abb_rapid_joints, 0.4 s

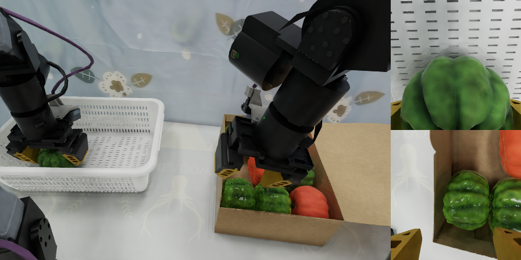R joints 43 72 53 -59 -8 42, 157 -52 118, 5 23 -97, 4 -97 -23, 59. L joints 23 90 48 -49 0 18, 219 324 33, -1 0 -100, 9 -100 0, 72. Camera -70 16 405, 75 5 -66, 9 -99 3
T_ROB_R: MoveAbsJ [43.0,71.9,52.5,-59.2,-7.8,41.6], vmax, fine, tool0;
T_ROB_R: g_MoveTo 59.2;
T_ROB_L: MoveAbsJ [23.5,89.7,48.2,-49.2,0.0,18.2], vmax, fine, tool0;
T_ROB_L: g_MoveTo 72.4;

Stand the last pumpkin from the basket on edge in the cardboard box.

T_ROB_R: MoveAbsJ [38.9,67.5,56.8,-62.2,-12.2,40.3], vmax, fine, tool0;
T_ROB_R: g_MoveTo 59.4;
T_ROB_L: MoveAbsJ [23.2,86.4,56.2,-61.7,0.9,16.4], vmax, fine, tool0;
T_ROB_L: g_MoveTo 63.7;
